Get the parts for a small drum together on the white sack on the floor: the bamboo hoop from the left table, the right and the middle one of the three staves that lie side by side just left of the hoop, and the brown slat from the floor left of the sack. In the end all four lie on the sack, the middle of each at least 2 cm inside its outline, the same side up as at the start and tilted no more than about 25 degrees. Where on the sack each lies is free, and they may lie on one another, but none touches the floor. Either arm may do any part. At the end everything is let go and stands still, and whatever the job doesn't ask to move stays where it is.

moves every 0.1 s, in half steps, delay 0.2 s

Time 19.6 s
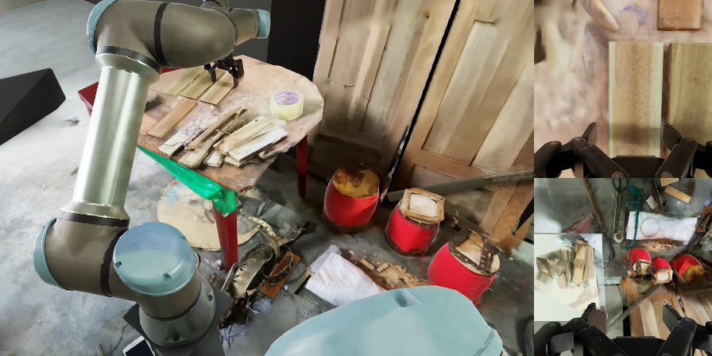C547 R652572296528587540419499559088 L462672529500600500409500541088

L499498498
L497500499
L499500498
L498500501
L500504500
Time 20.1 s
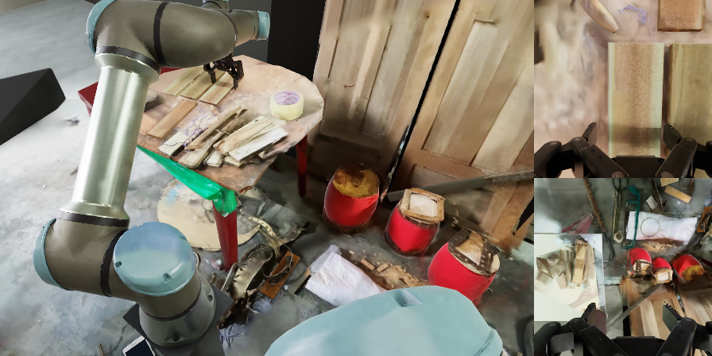C547 R652572296528587540419499559088 L462673529500600500409500541088

hold
L500504500
L500506500
L500506500
L500508500
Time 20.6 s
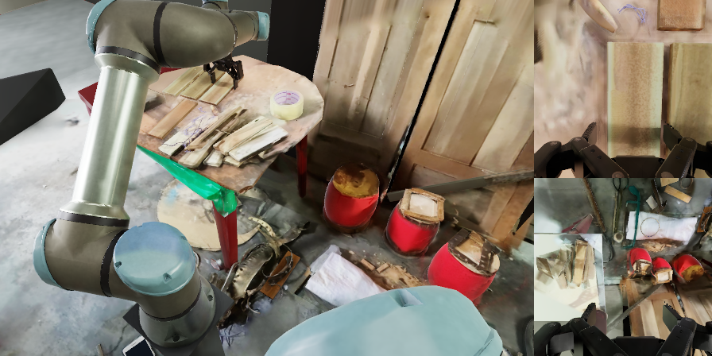C547 R652572296528587540419499559088 L461673529500600500409500541088

L500508500
L500508500
L499506498
hold
hold
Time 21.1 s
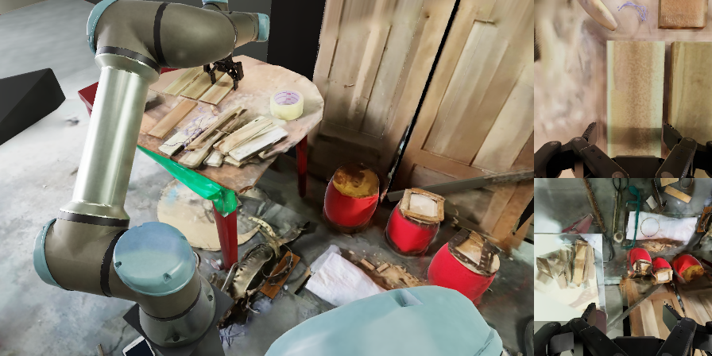C547 R652572296528587540419499559088 L461674529500600500409500541088

hold
hold
L502500499500500500460
L502500499500500500460
L500500500500500500460
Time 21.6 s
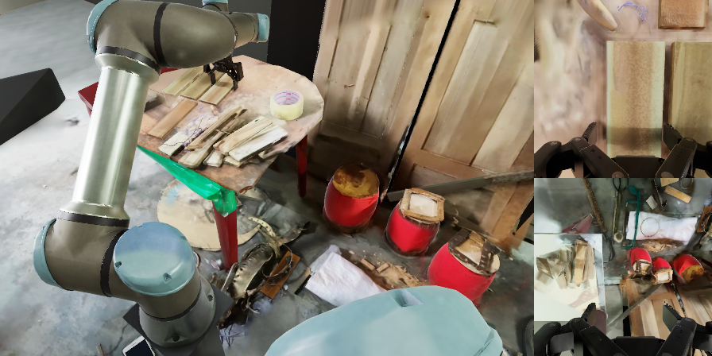C547 R652572296528587540419499559088 L461674529500600500409500541087

L501498502500500500460
L501498502500500500460
L501498502500500500460
hold
hold
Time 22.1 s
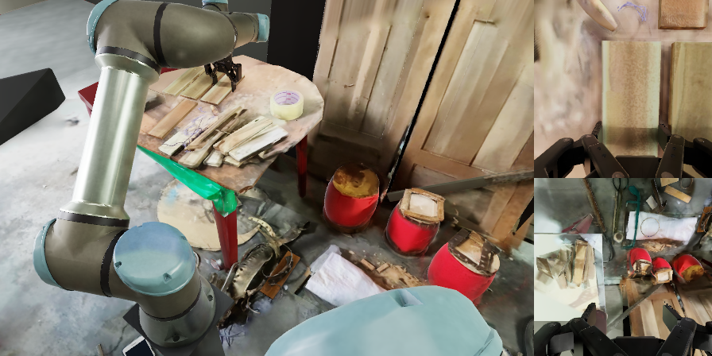C547 R652572296528587540419499559088 L461674529500600500409500541072

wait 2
L506470491
L512440482
L533420452
L549422429501502502490
L561426411
L561426411501504502490
L560428409
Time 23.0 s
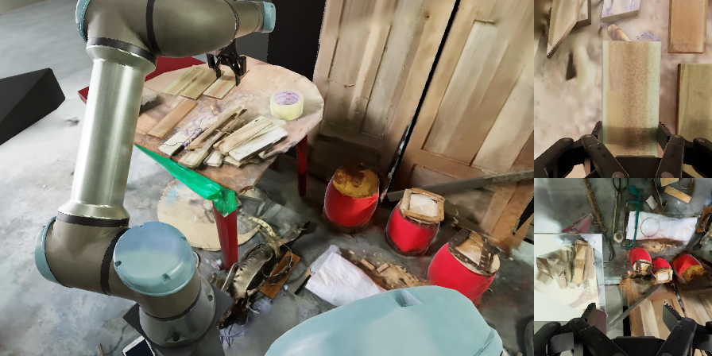C547 R652572296528587540419499559088 L468662519500600499409500541072

L561426411502504499490
L559426412
L561428411502504499490
L560428409
L561428408500504500490
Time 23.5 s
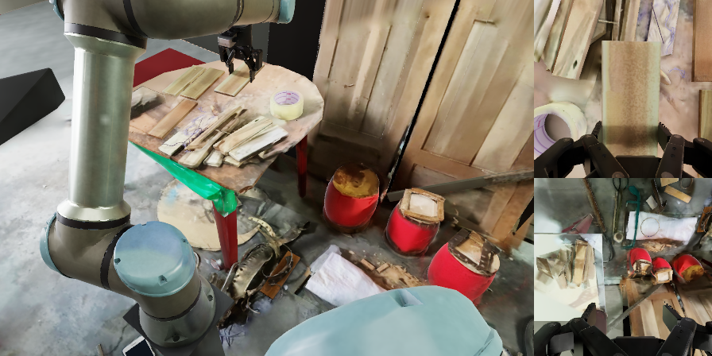C547 R652572296528587540419499559088 L481646499500600500410500544072

L560428409
L560430409500504500490
L560430409
L560428409500504500490
L560428409
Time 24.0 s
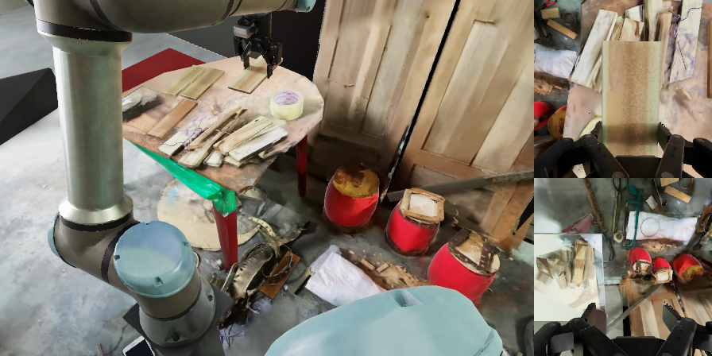C547 R652572296528587540419499559088 L495631478500600500411500546072

L559430408500504500490
L556434412
L552436417
L533460449
L513482477
